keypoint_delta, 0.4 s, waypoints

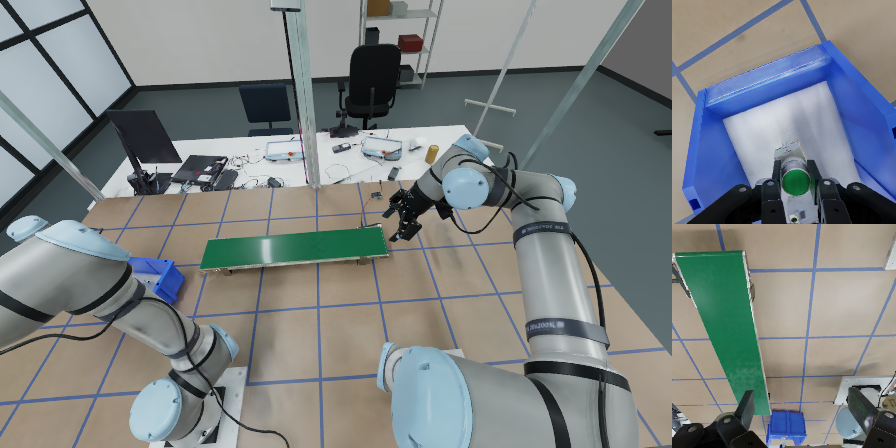R 146 597 476, -50 87 -5, 8 -1 -100, 88. L -859 836 438, 0 100 0, 44 0 90, 28. Camera 971, -1 77 64, 100 2 0

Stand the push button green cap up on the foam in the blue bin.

R501500500499499495498499504 L501547501491500474515500523
